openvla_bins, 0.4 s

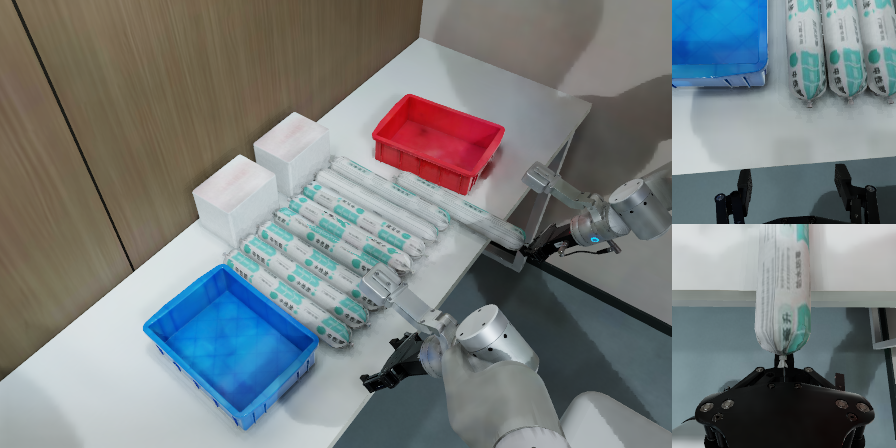R 370 50 1166, -45 28 85, 61 -61 51, 0. L 73 209 910, -45 26 85, 63 -59 51, 69. Camera 919, -1 -66 -75

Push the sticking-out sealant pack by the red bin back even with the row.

111 114 131 128 128 128 0 128 128 128 128 128 128 254
